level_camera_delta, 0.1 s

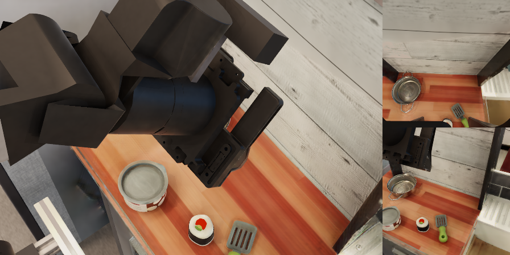R 25 465 292, 58 69 43, 61 -2 -79, 67. Camera 674, 0 83 55, 100 0 0

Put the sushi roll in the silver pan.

R470566470501489502496
